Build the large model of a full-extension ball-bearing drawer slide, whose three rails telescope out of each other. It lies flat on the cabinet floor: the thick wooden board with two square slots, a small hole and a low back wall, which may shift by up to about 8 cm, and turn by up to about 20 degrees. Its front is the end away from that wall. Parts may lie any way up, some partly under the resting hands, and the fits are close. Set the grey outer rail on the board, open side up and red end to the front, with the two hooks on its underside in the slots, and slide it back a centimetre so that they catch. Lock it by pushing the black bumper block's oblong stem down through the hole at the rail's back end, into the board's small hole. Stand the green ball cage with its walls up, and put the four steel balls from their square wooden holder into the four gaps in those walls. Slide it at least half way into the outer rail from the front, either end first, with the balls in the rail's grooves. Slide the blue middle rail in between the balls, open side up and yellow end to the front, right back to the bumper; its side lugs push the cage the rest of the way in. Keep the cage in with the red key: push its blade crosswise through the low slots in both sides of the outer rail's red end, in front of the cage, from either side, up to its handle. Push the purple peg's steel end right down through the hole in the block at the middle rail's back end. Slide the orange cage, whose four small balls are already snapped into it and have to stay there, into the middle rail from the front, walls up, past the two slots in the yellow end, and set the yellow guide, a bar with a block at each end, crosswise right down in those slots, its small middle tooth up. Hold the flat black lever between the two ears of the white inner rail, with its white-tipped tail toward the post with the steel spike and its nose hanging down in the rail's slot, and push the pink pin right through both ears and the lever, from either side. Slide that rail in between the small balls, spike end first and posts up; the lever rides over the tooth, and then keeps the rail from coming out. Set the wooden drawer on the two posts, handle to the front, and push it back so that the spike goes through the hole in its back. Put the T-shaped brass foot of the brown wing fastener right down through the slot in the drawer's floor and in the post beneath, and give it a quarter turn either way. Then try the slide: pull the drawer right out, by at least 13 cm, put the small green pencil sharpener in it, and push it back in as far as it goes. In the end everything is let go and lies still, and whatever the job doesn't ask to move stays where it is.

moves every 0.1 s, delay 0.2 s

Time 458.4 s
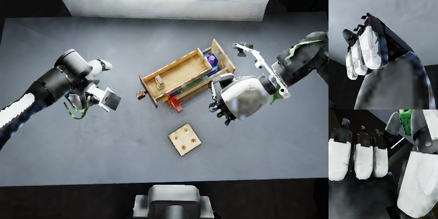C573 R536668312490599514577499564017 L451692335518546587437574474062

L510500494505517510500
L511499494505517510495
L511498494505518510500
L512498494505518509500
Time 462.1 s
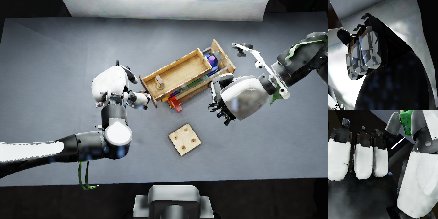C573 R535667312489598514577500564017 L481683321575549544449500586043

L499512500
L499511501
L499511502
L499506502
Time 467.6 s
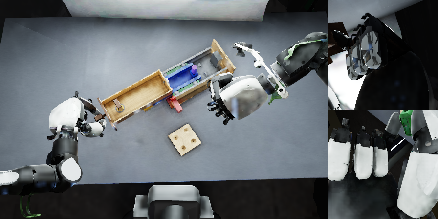C573 R534668313490598514577499563017 L451694303576549542450502587015

R460510502
R458511503
R472507501
R472507501
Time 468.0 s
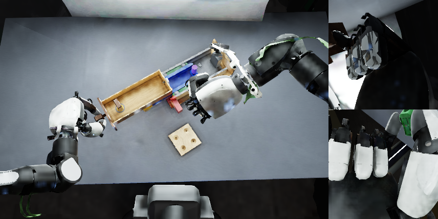C573 R520672315489598514577499564017 L451694303576549542450502587015

R467509503500499501490
R461511505
R471507500
R470507500
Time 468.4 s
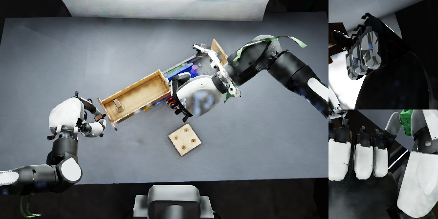C573 R510675317489598515577499563017 L451694303576549542450502587015

R466509502
R461511505
R471507500501499500490
R470508500
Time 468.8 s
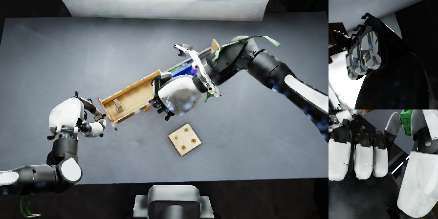C573 R499678318488598515577500563017 L451694303576549542450502587015

R468510502
R467510503
R470512500
R476513499
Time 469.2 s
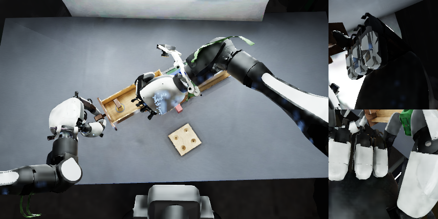C573 R488681320488598516578499563017 L451694303576549542450502587015

R481514499
R488513499
R494512499
R498510499
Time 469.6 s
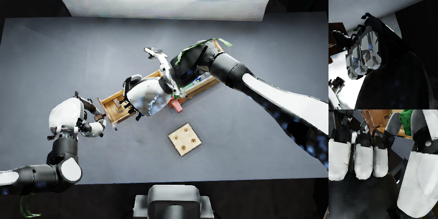C573 R481686320488598516577499564017 L451694303576549542450502587015

R499509500
R498505499
R498504499
R498505499
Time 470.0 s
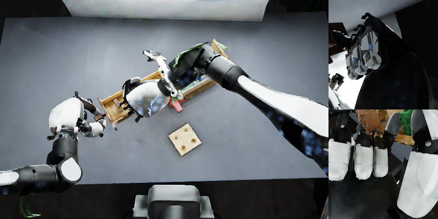C573 R481689320489598516577499564017 L451694303576549542450502587015

R498506499
R498507499
R498504499
R498502500
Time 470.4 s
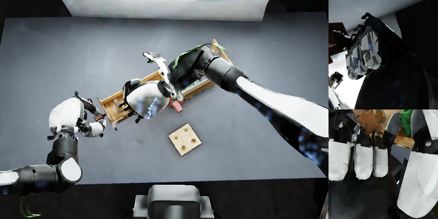C573 R480691320489598515577499564017 L451694303576549542450502587015

hold
R498500499
hold
hold
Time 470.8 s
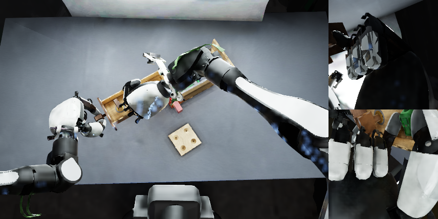C573 R480692320489598515577499564017 L451694303576549542450502587015

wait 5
R500500500500500500517
R500500500500500500517
R500500500500500500513
R500500500500500500508
R500500500500500500506
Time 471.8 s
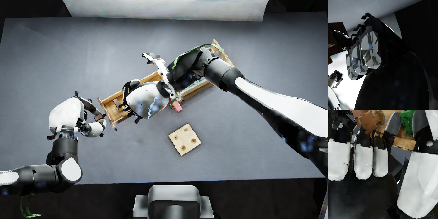C573 R480692320489598515577499564020 L451694303576549542450502587015

R500500500500500500506
R500500500500500500505
R500500500500500500505
R501490501500500500505
R502480501500500500505
R512473498501499500505
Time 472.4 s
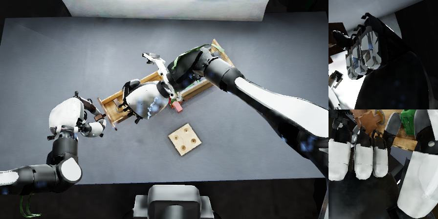C573 R480692320489598515577499564022 L451694303576549542450502587015

R524471494501500500505
R527479495501500500505
R532483494502501500505
R535484490502501499505
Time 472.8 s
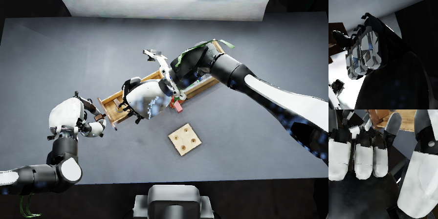C573 R482682317487598514576501565023 L451694303576549542450502587015

R538483488501501499505
R527488494
R527489494 L503499501
R531486491 L505500503
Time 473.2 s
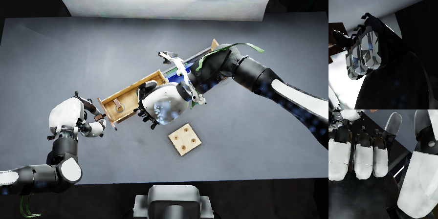C573 R493676312488598514576500565023 L451694303576549542450502587015

R535483486 L507500504
R527489494 L507501502
R528489494 L516500507
R531486490 L525500513
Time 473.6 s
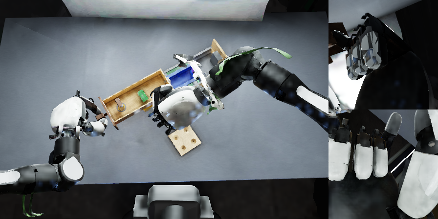C573 R502671307487598514576500565023 L452694303576549543450502587015

R529486488 L526500514
R520493496 L530501515
R510498501 L535501517
R505499502 L527500514
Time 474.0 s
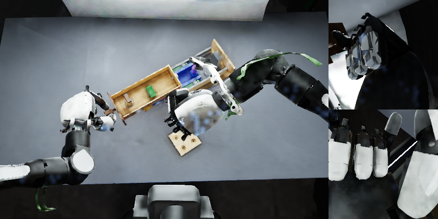C573 R511667303488598514576500565023 L459694307575550542450502587015

R502499501 L529501513
L530501515
L528500514
L525501511
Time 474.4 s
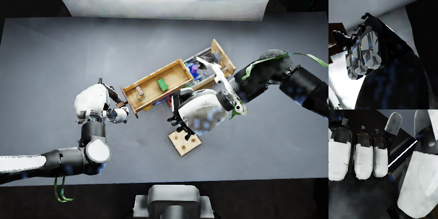C573 R512667304488598515577500564023 L468694313575550543450502586015

L522501509
L520500508
L517500507
L516500505
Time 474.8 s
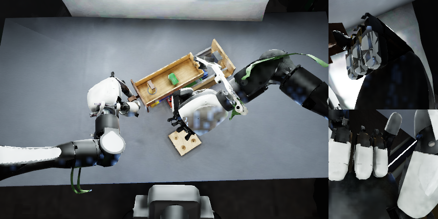C573 R512667304488598515577499564023 L476694317575550543450502586015

L514500505
L510500504
L509500503
L510500503
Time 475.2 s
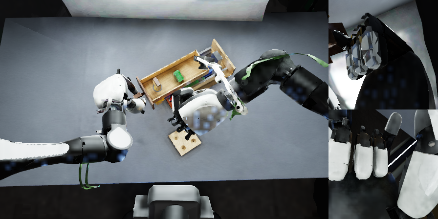C573 R512667304488598515577499564023 L479694319575550543450502586015

L510500503
L510500503
L508500502
L506500501
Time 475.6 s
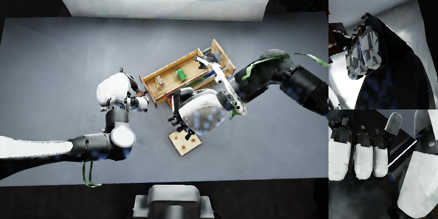C573 R512667304488598515577499564023 L481694321575550543450502586015

L504500500
L504500500
L504500500
L503500500
hold
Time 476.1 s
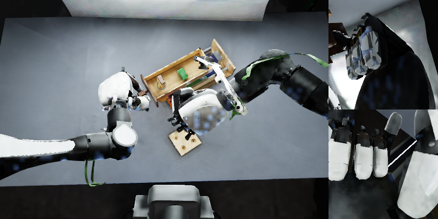C573 R512667304488598515577499564023 L482694321576549543450502586015

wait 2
R515500497500503500500
R530499495500505500500 L502500500
R536498494500507500500
R539499495500508500500 L502500500
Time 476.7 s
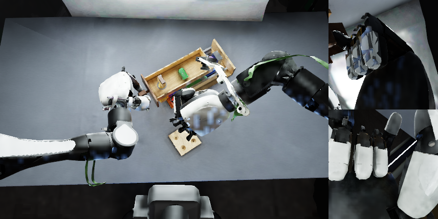C573 R515666303488598516578499563023 L483694321576549543450502586015

R540498493499508501500
R542498493499508500500 L502500501
R530498496499506500500
R529498496499506500500
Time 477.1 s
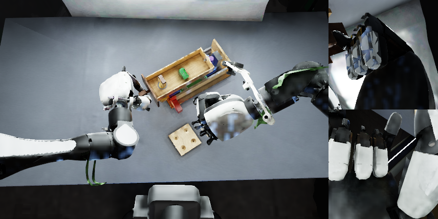C573 R528666301490598517583499556023 L483694321576549543450502586015

R532498494499506500500
R534498493499506500500
R530499495500506500500
R524499496500505500500
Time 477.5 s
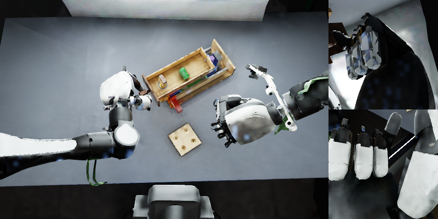C573 R540665299491598517586499551023 L483694321576549543450502586015

R520499496499504500500
R517498497499503501500
R514499498499503501500
R511499498
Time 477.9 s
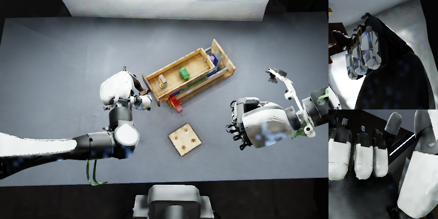C573 R548665297492598518589499546023 L483694321576549543450502586015

R510499499500502500500
R509499499
R509500498500502500500
R509500498
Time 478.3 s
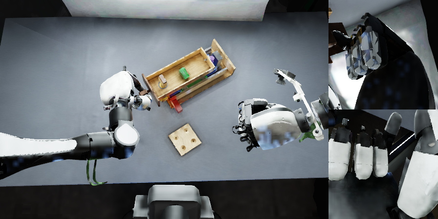C573 R552665296492598518590499544023 L483694322576549543450502586015

R507499499499502500500
R503499500
hold
hold
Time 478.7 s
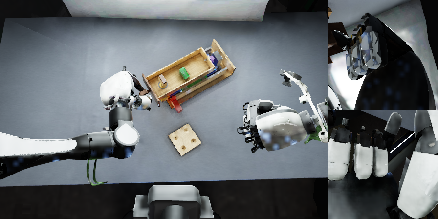C573 R555665296493598518590499543023 L483694322576549543450502586015

hold
L501500500
L502501500
hold
hold
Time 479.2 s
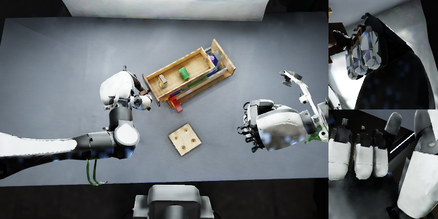C573 R555665296493598518590499543023 L483694322576549543450502586015

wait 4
L500500500500500500525
L500500500500500500525
L500500500500500500515
L499500500500499500511
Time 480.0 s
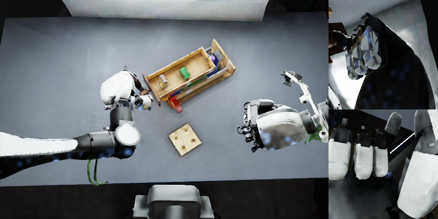C573 R555665296493598518590499543023 L484694322576549543450502586018

L498500501500499500508
L499499501500500500506
L498499501500500501505
L498500501500499501505
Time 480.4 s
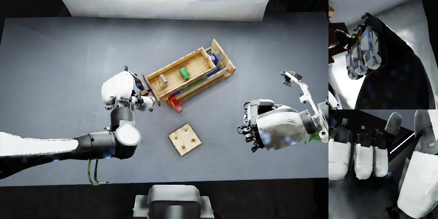C573 R555665296493598518590499543023 L484694321576549543450502587027

L499500500500500500505
L495487497
L490474495
L481468493
L473469492
L467475491
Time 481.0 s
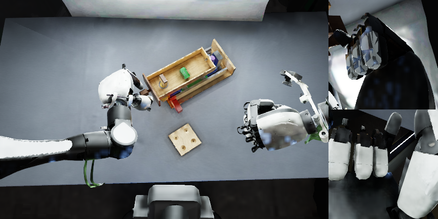C573 R555665296493598518590499543023 L483688321576549542451502587028

L468481492
L472485493
L479489495
L483491496
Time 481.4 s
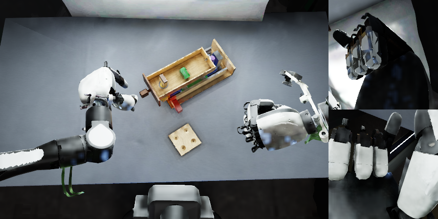C573 R555665296493598518590499543023 L472679318576549543450502587028

L486492496
L490494495
L491495496
L492496497
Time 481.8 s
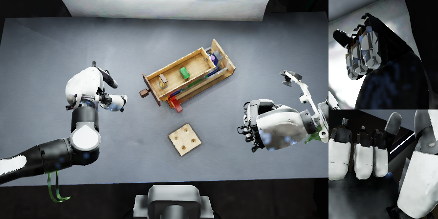C573 R555665296493598518590499543023 L466676316576549543450502586028

L493496497
L493496497
L493496497500501499500
L496497498
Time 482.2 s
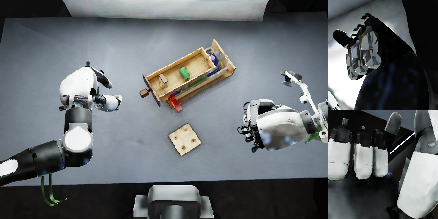C573 R555665296493598518590499543023 L464674315576549543450502586029

L497498499
hold
L501500498
hold
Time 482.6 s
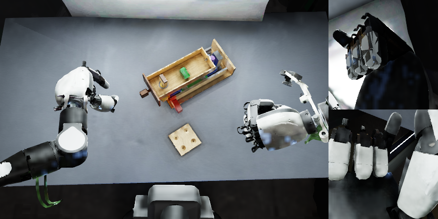C573 R555665296493598518590499543023 L462674315576548543450502587029

hold
hold
hold
hold
hold
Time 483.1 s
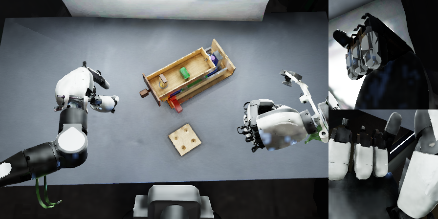C573 R555665296493598518590499543023 L462673315576548543450502587029

hold
hold
hold
hold
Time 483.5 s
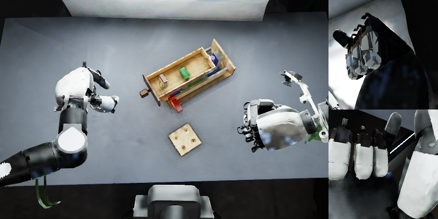C573 R555665296493598518590499543023 L462673315576548543450502587029

hold
hold
hold
hold
